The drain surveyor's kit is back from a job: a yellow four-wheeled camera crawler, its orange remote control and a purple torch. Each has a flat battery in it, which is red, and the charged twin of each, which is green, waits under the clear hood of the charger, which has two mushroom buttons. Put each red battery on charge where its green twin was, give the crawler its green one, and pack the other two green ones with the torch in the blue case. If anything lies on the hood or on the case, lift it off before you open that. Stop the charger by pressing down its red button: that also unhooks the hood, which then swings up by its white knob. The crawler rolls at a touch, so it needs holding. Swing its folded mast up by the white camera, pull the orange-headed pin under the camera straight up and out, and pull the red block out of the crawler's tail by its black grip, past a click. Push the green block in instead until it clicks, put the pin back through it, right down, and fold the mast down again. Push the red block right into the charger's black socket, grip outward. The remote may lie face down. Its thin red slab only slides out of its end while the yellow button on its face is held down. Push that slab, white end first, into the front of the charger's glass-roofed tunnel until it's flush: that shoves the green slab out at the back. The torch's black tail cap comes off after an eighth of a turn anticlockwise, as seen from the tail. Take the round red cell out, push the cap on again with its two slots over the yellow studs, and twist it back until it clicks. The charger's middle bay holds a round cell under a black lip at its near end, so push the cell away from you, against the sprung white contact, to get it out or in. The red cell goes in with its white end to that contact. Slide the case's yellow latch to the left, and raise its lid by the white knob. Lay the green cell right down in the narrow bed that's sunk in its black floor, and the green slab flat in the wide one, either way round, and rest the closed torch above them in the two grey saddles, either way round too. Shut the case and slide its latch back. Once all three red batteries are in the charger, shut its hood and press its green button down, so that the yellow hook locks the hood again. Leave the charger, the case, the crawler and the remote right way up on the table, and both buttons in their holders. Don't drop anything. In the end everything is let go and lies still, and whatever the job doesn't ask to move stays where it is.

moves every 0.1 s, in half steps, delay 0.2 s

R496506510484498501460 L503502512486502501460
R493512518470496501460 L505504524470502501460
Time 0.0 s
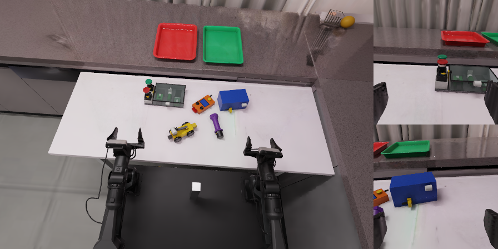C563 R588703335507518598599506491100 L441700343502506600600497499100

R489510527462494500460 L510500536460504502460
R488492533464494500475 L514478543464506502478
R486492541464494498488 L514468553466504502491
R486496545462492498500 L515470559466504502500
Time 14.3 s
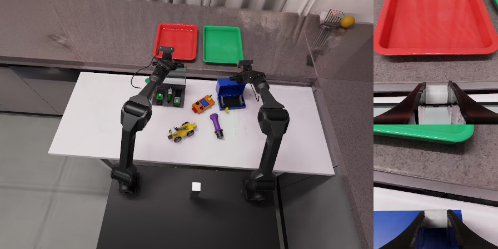C563 R581720438494574567600500509022 L483703445507560580600500491022

L502496500
L502496500
L502496500
L502496500
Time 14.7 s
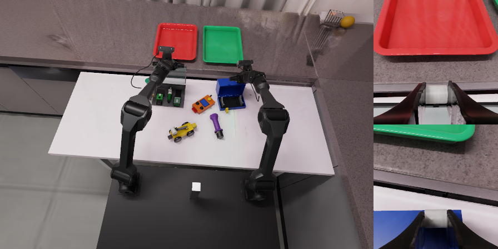C563 R581720438494575566600500510022 L483703445507560580600500491022

L502496500
L502496500
L502496500
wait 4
R500498500502500500518 L500498500502500500534
R500498500502500500518 L500498500502500500534
R500496502504502500511 L500496500500498500522
R500486508508502502500 L498494500
R500484510508502502500 L496494500
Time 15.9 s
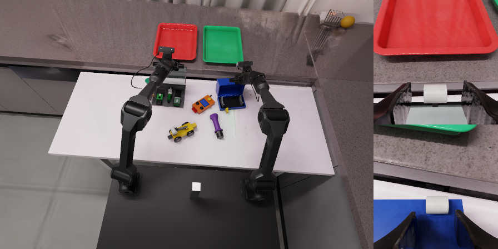C563 R581722437493577564599500510039 L484704445508559580600500491053

R502484510508502500500 L496494500
R502486508 L498494500
R500490506 L498496500
R500496504
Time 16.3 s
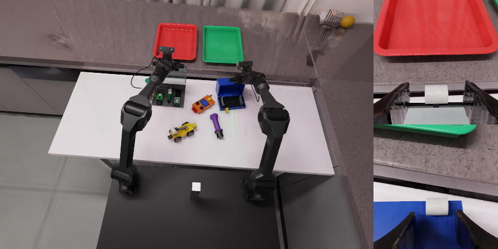C563 R581721437493576565600501510039 L483703445507559580600500491055

R505478482 L499484474
R510458461 L500466450
R499456442494506504500 L509452432496510502500
R489464432488512507500 L521444425492520504500
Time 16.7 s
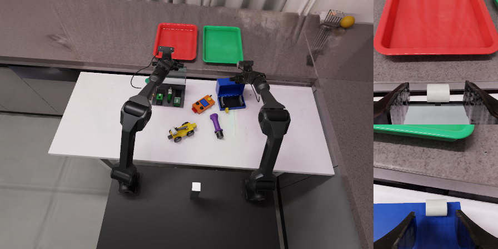C563 R581719436493574566600501509039 L483702443506560580600500492055

R485486443486514509500 L521458441492520506500
R473508437478520511500 L533488438484528509500
R463520430473524515500 L545510434480536511500
R463526428471526517500 L549540432479538513500
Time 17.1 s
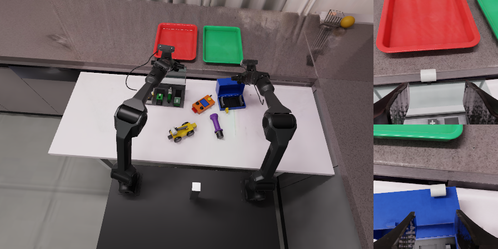C563 R581710428495575566600504503039 L484693434511561579599501485055

R467526433473526515500 L551558436478536511500
R473526441474524511500 L547568442480532509500
R475528443474522511500 L544574446482530509500
R475528443474522509500 L544576446482528507500
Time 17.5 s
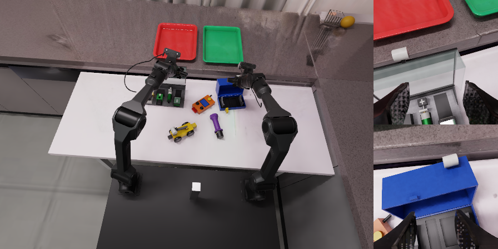C563 R574709418496581558598514486039 L491696424521570568594506465055

R477530443474520509500 L544578448484528505500
R484530455478516505500 L536558462490520502500
R482536463476516505500 L536558462490520502500
R476542465474518507500 L538564458488522503500
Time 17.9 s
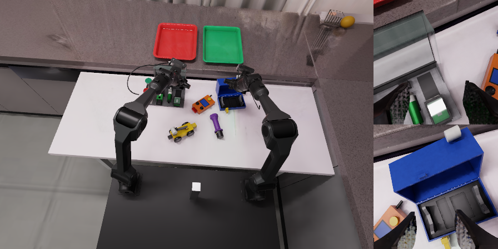C563 R569709411496586552594520473039 L497707416527577558586507450055

R470546463472520507500 L542576450484524503500
R461554478470522509500 L544584448482526505500
R455562490470524509500 L544592446480526505500
R458566494470522507500 L540588450482524505500
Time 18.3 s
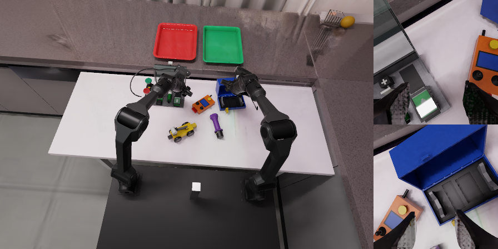C563 R564711407496589545589524461039 L502714410531580551579507440055

R452572498468524509500 L538586450482522505500
R452570500470522509500 L536580452482520505500
R454568498470522509500 L532576454482518503500
R472556491476514503500 L522558463484510501500
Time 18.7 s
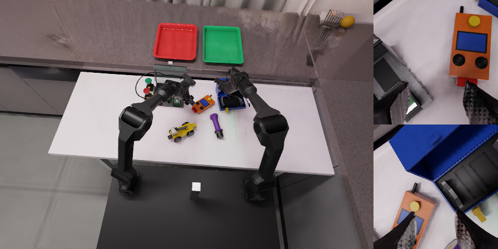C563 R556717408494593537581526448039 L507724403534585541570506429055

R479550489478512501500 L516550467486508501500
R481544489478510501500 L513546471488506501500
R482544491478510501500 L513546471488506501500
R483542487478508501500 L511546471486504501500
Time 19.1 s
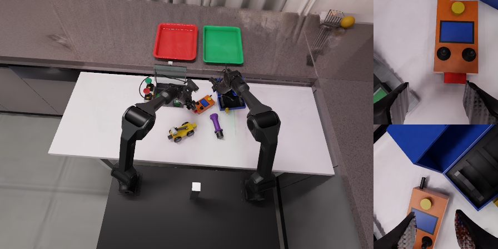C563 R550722410492594532575527439039 L511729400535587535564505423055

R487540485480506501500 L511542473486504501500
R489538482482506499500 L509540474486502501500
R491536484482506499500 L509538474486502501500
R491536482482504499500 L509538472486502501500
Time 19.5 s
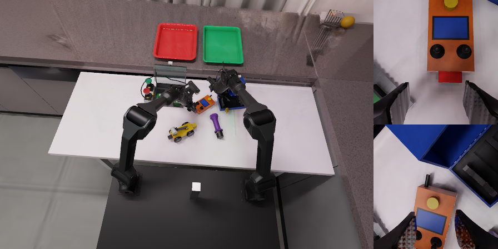C563 R547725412491595529570527434039 L512732398535587533561505421055

R493534482482504499500 L509536472486504501500
R497530480484502497500 L507534474488502501500
R501526480484500497500 L505532476488500499500
R503524478486500495500 L505530478488500499500
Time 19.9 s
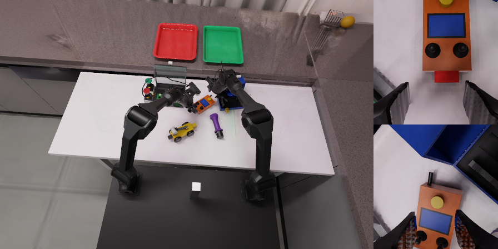C563 R545726413490596527568527432039 L513734397535588532560505420055

R505524478486500495500 L503530480488500499500
R507524478486500495500 L503528480488498499500
R507524478486498495500 L503528480488498499500
R505520482488498495500 L501524482490498500500
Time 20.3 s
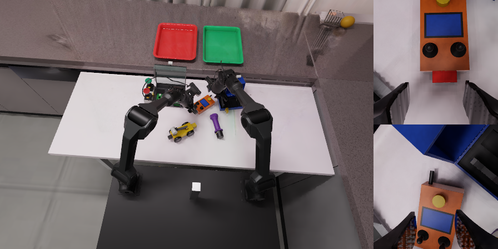C563 R544727412489596526567526431039 L513734397536588531559504420055

R504512490492498496500 L499516488494500500500
R502506494 L500508492
L500502496
hold
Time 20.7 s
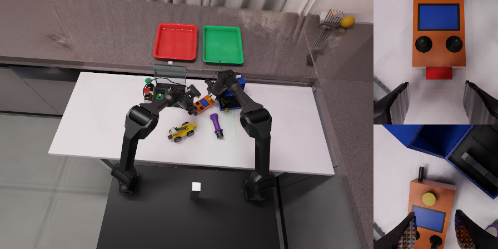C563 R545729410491597521568521430039 L513737395536589528560501420055

hold
R500522500 L502518500
R500542500 L504534500
R500540500 L504532500
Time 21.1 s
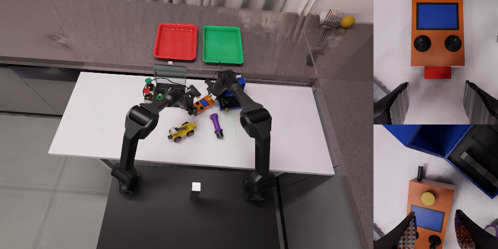C563 R545729410491597520568521430039 L513737395536589528560501420055

R500542502 L506532502
R500538504 L506528504
R498536504 L506528506
R498534504 L508522508
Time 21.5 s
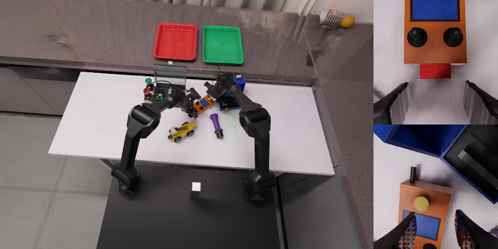C563 R545735410492598519568520430039 L514743394536590526560500420055

R500528504 L511512512
R500524504 L513504513
R500522502 L517498515
R500522502 L517494517
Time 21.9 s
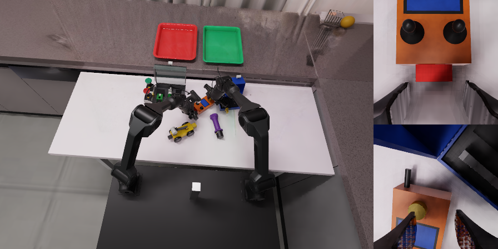C563 R545740410492598519568520430039 L514748394535590526560500420055

R500522502 L517496517
R500520502 L513494515
R500518500 L506494510
R500516500 L502496506
